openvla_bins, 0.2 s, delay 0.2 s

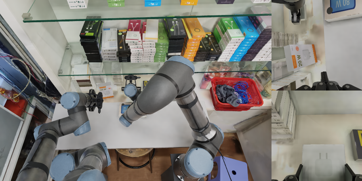R -32 -18 1251, 1 -6 100, 100 -1 -1, 68. L -242 61 993, 14 7 99, -2 100 -6, 0. Camera 1127, -1 -54 -84

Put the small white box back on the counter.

129 124 140 118 128 129 82 128 128 128 128 128 128 0
